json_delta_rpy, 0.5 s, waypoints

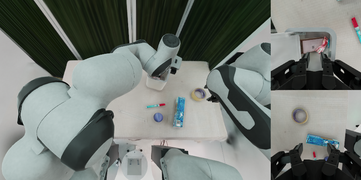R 351 -374 279, 0 0 -100, -100 0 0, 60. L 524 -142 191, 16 -5 -99, -94 29 -17, 27. Camera 109 2 873, 39 1 -92, 3 -100 0

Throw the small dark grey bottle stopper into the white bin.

{"right": {"position": {"x": 0.8, "y": 0.1, "z": -0.2}, "rotation": {"roll": -0.5, "pitch": 0.2, "yaw": -0.1}}, "left": {"position": {"x": -40.8, "y": 28.9, "z": 20.0}, "rotation": {"roll": -2.0, "pitch": 3.8, "yaw": -10.6}, "grip": 0.34}}
